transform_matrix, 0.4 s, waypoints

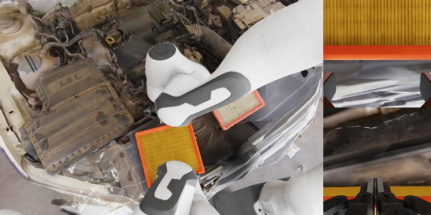R 352 -47 74, -16 4 -99, 7 -100 -5, 1. L 114 -57 6, 43 7 -90, 7 -100 -5, 85. Camera 39 16 896, 39 -8 -92, -20 -98 0
right matrix: 0.985 0.069 -0.160 0.352 0.076 -0.996 0.040 -0.047 -0.157 -0.052 -0.986 0.074; gripper: 0.001
left matrix: 0.901 0.066 0.428 0.114 0.038 -0.997 0.074 -0.057 0.431 -0.050 -0.901 0.006; gripper: 0.085

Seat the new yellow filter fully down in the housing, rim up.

right matrix: 0.986 0.071 -0.151 0.343 0.078 -0.996 0.039 -0.046 -0.148 -0.050 -0.988 0.070; gripper: 0.000
left matrix: 0.902 0.068 0.427 0.127 0.041 -0.997 0.072 -0.057 0.430 -0.048 -0.901 0.009
